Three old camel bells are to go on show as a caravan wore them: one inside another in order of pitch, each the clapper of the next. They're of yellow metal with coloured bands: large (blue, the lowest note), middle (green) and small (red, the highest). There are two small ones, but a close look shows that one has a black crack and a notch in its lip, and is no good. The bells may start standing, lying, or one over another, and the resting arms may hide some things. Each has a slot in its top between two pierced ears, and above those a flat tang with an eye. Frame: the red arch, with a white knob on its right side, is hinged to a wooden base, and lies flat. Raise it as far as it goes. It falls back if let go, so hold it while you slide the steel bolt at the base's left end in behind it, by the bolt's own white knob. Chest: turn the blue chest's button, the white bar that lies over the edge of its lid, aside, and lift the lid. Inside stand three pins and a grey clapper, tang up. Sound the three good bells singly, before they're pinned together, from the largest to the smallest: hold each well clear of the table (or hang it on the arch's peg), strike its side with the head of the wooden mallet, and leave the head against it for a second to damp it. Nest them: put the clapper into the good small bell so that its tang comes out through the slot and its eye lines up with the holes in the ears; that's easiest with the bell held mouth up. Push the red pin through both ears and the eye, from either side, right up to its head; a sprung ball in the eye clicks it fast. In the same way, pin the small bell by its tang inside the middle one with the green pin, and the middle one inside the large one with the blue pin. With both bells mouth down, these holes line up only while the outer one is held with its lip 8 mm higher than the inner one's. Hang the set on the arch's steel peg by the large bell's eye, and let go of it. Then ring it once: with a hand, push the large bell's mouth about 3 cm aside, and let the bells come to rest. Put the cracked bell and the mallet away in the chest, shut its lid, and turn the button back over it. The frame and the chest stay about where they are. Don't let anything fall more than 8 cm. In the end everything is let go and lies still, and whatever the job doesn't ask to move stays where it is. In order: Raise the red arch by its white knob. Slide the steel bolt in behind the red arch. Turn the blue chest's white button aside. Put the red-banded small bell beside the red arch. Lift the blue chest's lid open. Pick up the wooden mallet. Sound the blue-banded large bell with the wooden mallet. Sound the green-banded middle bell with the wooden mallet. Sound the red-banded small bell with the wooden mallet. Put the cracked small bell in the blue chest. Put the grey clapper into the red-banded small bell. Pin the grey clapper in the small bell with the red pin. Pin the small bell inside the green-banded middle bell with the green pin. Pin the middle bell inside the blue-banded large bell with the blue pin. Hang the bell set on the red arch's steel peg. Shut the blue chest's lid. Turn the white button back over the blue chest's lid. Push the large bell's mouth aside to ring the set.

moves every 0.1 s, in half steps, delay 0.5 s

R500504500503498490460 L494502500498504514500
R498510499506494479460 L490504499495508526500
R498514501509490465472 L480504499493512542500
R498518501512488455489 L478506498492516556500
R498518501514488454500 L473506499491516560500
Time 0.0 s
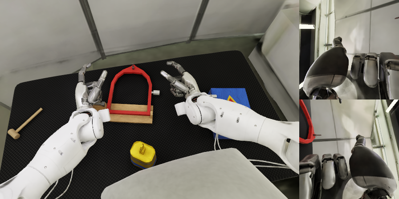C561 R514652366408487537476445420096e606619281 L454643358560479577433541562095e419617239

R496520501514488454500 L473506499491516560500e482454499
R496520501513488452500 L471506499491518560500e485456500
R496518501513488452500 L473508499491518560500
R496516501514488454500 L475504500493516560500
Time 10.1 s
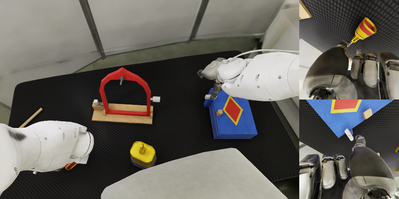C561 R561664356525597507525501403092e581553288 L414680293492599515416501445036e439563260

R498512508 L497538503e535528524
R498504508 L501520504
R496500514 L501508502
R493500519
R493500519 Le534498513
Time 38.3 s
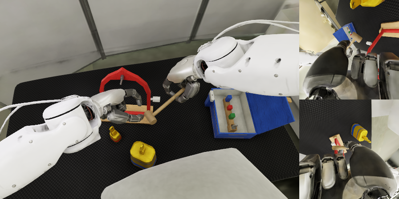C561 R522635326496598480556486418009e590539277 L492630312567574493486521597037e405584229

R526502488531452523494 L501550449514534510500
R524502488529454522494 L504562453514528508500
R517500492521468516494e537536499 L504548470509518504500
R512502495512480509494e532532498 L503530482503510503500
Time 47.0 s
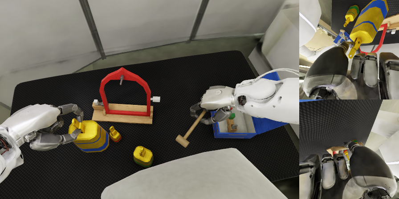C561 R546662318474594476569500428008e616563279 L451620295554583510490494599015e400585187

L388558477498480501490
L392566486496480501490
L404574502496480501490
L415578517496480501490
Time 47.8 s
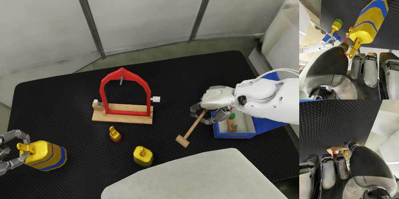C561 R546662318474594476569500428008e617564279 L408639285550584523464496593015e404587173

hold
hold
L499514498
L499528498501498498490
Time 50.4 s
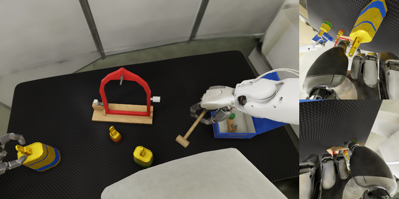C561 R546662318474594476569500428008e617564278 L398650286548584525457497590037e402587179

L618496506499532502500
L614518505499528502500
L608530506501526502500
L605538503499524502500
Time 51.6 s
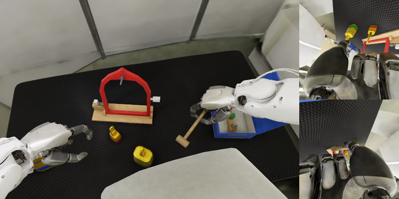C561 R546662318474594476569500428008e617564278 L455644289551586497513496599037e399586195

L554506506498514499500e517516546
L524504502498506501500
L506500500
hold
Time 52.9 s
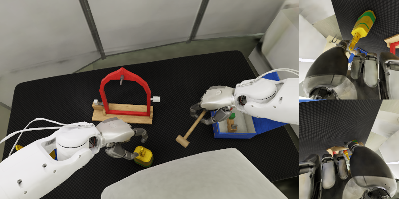C561 R546662318474594476569500428008e617564278 L493659291545587480542499591037e405592227

hold
hold
R498508506502500499495 L500500500499500502461
R495516511 L500500500499500502461
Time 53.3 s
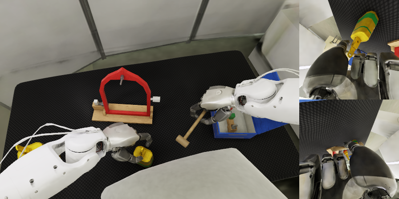C561 R546662318474594476569500428008e617564279 L495664290546586479544499590037e406594229

R496510507 L500500500500500500488
L500500500500500500488
L500480500500500500488
L500460500
L499432502
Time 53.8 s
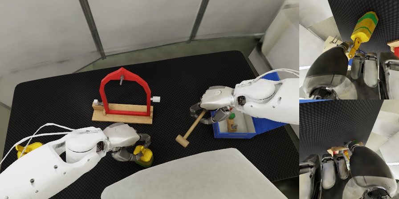C561 R546664319475594477569501428008e617564279 L495664290545587479544499590015e406594229

L499414502
L498408501
L498410501
L502408509500498500490
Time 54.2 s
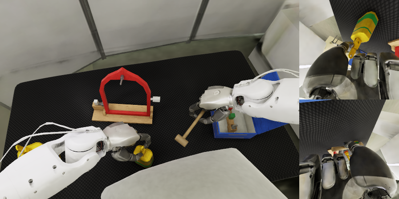C561 R546664319475594477569501428008e616565280 L496660290545587479544499590015e405592228

L504404518500496500490
L514442555502486501490
L528482590502480501490
L527538577500484500490
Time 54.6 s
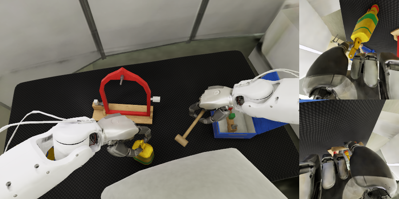C561 R545664319475594477569501428008e616565280 L495643290545587478544499590015e404587226

L522582559501488498490
L514572535500492500490
L509546519500496500490
L504520509
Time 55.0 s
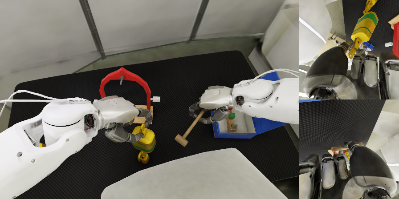C561 R545664319475594477569501428008e616565280 L498628302547587483535499594015e406583230

L502504501
hold
hold
hold
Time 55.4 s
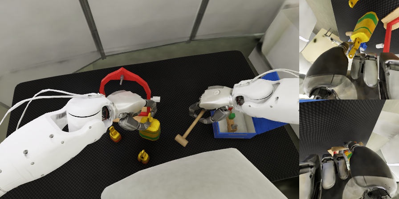C561 R545664319475594477569501428008e616565280 L502642311548586487529498596015e410587238

R487500503
R473500507502498501495
R428502521503498505495
R388502533504498509495
R429502519503498505495
R481502503
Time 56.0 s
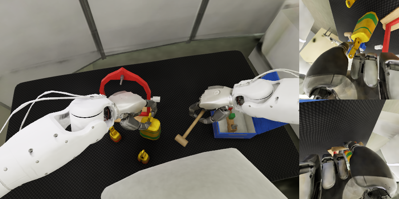C561 R544664320475594477569501428008e614565282 L502642311549586487529499596015e411588239

hold
R498500501
hold
hold
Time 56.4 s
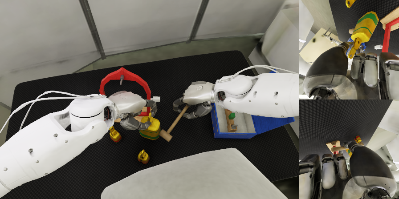C561 R529664324471593479570505429007e606567287 L501643311548587487528499596015e411588239

hold
R497500503
hold
hold
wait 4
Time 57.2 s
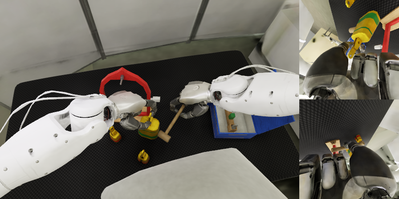C561 R528665324471593479570505429007e606567287 L502642311548587487528498596015e410588238

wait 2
R536500491 L477488508500494500490
R569500481 L457474516500490500490
R568500478 L425458526500484500490
R556498482 L403448532500478500490
R532498490 L390452527501472498490
R507500496 L386460516501470498490
L381482504500466500490
L380498493500462500490
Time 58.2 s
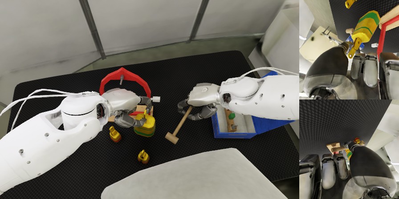C561 R538665322471594479570505428007e611567284 L493637313550586490522499597015e408586234

L385526482501460498490
L392550478501460498490
L403574477500460500490
L414586480500462500490
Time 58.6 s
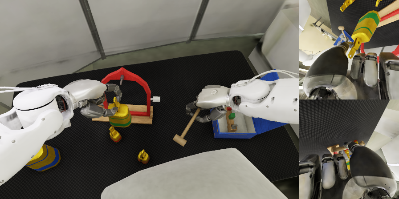C561 R542664321471593479569505428007e615566281 L469629317552585501500498600015e402584220

L427594487500468500490
L436594493499470502490
L456568495499480502490
Re509508496 L472546497499488502490
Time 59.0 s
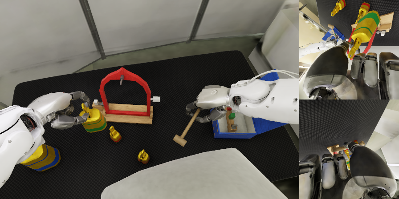C561 R542665320471593479570505429007e615566281 L447638313551584518471498596015e399586206

Re509508496 L487522501
L496506501
hold
hold
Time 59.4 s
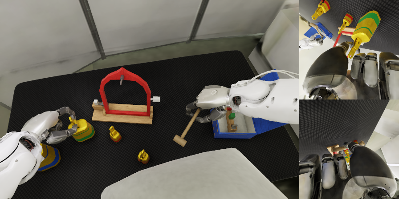C561 R542665320471593479570505429007e615566281 L434656311546584528452498587015e399589202

hold
hold
hold
hold
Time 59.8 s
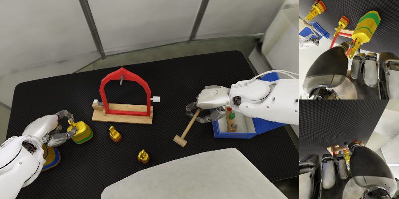C561 R542665320471593479570505429007e616567281 L433658311546584529450498586015e399590203

hold
L498512499
L499526498501500498490
L501528498
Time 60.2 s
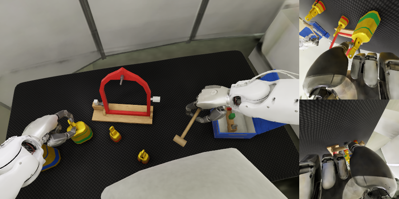C561 R542665320471593479570505429007e616567281 L433658311545584529449498586015e399590203

L501522498
L502512499
L500504500
hold
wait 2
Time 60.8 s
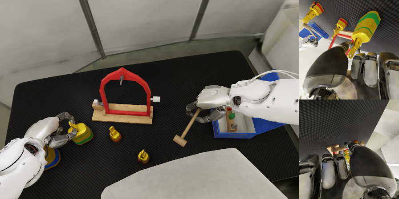C561 R542665320471593479570505429007e616567281 L432663311546584529449498586015e399591204

L501502498498500499528
L501502498498500499528
L500500500501500498520
L500500500
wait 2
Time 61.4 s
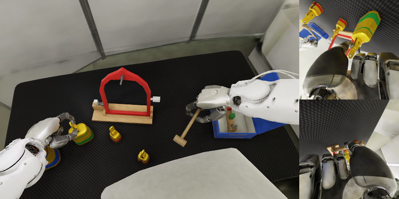C561 R542665320471593479570505429007e616567281 L432664311546584529449498586017e399591205

hold
hold
hold
L491482494
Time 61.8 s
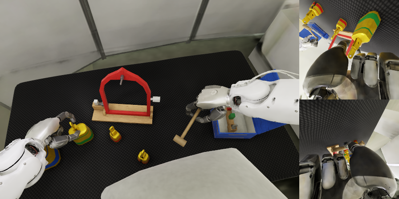C561 R542665320471593479570505429007e616567281 L432664311546584529449498586037e399590203

L482466489
L487432493501510513500
L499406496502522525500
L517408505502532538500
L536422512505538545500
L544450514504540547500
L546474512504542547500
L552498507504542547500
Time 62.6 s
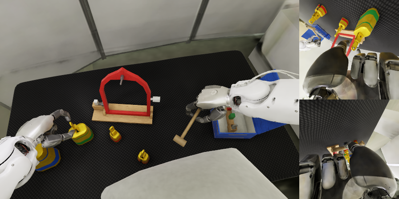C561 R542665320471593479570505429007e616567281 L431650309541588525457494590037e399588200

L552514505504540547500
L555532504504542549500
L555542504504542549500
L555550502502540546500
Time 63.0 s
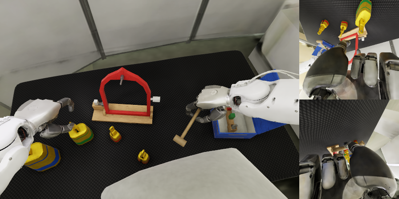C561 R542665320471593479570505429007e616567281 L440639311514597520491481598037e399585204

L556554500504540547500
L557554496504540547500
L555552496503538544500
L540536498502526532500
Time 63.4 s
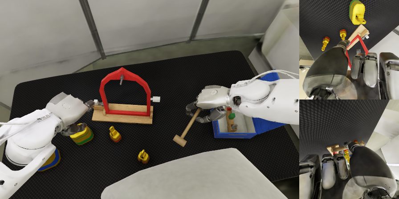C561 R542665320471593479570505429007e616567281 L451646312485596523529482594037e401584215

L525524498501516519500e527472546
L511512499502508509500e516472527
L503498503
hold
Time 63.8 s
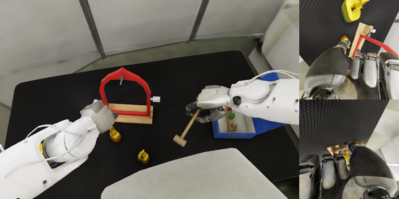C561 R542665320471593479570505429007e616567281 L463657312461586534559495580037e405582228

hold
hold
L502516501499504502500
L502532501498508501500
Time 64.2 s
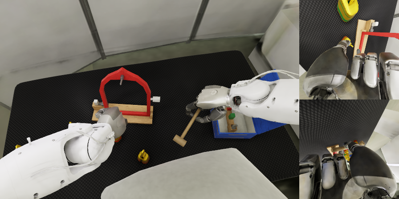C561 R542665320471593479570505429007e616567281 L466661311457582537565500576037e409580236

L502544501498508499500
L500548500500506500500e521486530
L501534498e523474531
L500516500
L500508500
Le506492508
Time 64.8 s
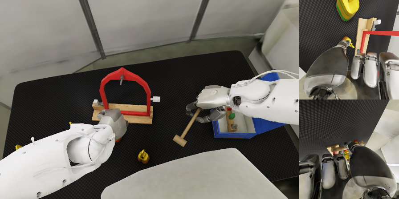C561 R542665320471593479570505429007e616567281 L466666312458582539568500573037e410580238

Le505492505
hold
hold
hold
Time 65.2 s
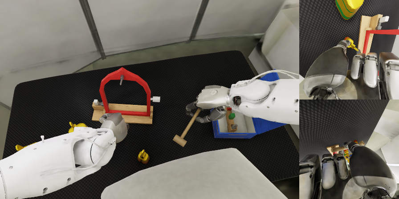C561 R542665320471593479570505429007e616567281 L466671311458582539569501572037e413578241

hold
hold
R489500495498512499496 L500500500500500500461
R480500489499524498496 L500500500500500500461
